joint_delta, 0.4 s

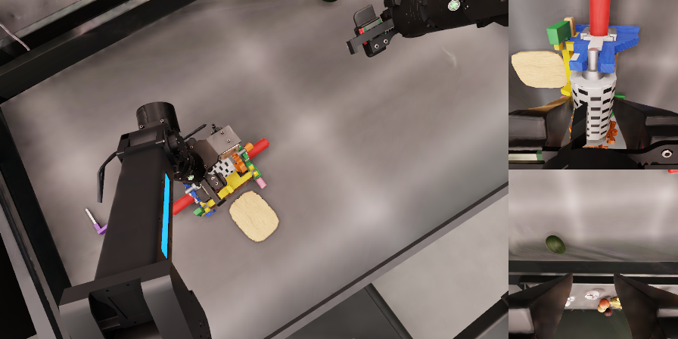R joints -7 112 66 -14 0 -1, 445 -300 328, 48 -7 -87, 10 99 -2, 46. L joints -21 173 133 -49 16 68, 452 26 99, -12 -27 -96, 99 2 -13, 46. Camera 298 22 767, 16 -11 -98, -58 -81 -1

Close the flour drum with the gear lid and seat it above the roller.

R500500500500500500501 L501517511507504499454
